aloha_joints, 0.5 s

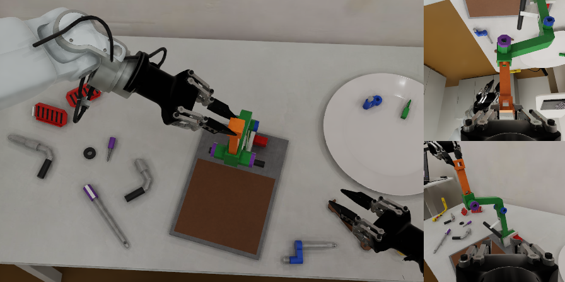R joints -21 -2 -55 113 73 18 -21, 418 -208 220, 58 73 -36, 73 -67 -16, 35. L joints -56 -60 117 -82 88 24 -56, 483 -5 351, -17 -85 -50, 98 -20 0, 24. Camera 113 -1 1092, 42 3 -91, 8 -100 0
[-0.974, -1.048, 2.045, -1.438, 1.535, 0.412, -0.980, 0.27, -0.366, -0.037, -0.958, 1.964, 1.266, 0.312, -0.359, 0.40]

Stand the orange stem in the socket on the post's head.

[-0.927, -1.041, 2.022, -1.424, 1.575, 0.417, -0.962, 0.00, -0.366, -0.037, -0.958, 1.964, 1.266, 0.312, -0.359, 0.41]
